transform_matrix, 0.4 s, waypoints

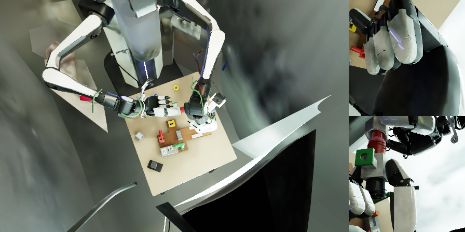R 402 20 175, 84 54 -11, 32 -32 89, 30, tips 43 101 66, 46 45 72, 22 75 5, 35 74 -9, 46 75 -28. L 430 103 202, -69 -35 -64, 62 16 -77, 36, tips 39 -105 73, 39 -42 75, 22 -73 14, 36 -74 -2, 51 -73 -16. Camera 766 -135 1452, -26 10 -96, 37 93 0
right matrix: -0.445 0.319 0.837 0.402 0.783 -0.315 0.536 0.020 0.435 0.894 -0.110 0.175; gripper: 0.030; thumb: 0.043 0.101 0.066; index: 0.046 0.045 0.072; middle: 0.022 0.075 0.005; ring: 0.035 0.074 -0.009; little: 0.046 0.075 -0.028
left matrix: -0.371 0.623 -0.689 0.430 0.923 0.164 -0.349 0.103 -0.105 -0.765 -0.635 0.202; gripper: 0.036; thumb: 0.039 -0.105 0.073; index: 0.039 -0.042 0.075; middle: 0.022 -0.073 0.014; ring: 0.036 -0.074 -0.002; little: 0.051 -0.073 -0.016

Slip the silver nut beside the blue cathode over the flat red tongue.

right matrix: -0.444 0.321 0.836 0.402 0.782 -0.316 0.537 0.020 0.436 0.893 -0.111 0.175; gripper: 0.015
left matrix: -0.367 0.623 -0.691 0.428 0.925 0.166 -0.342 0.093 -0.098 -0.764 -0.637 0.202; gripper: 0.021; thumb: 0.038 -0.105 0.073
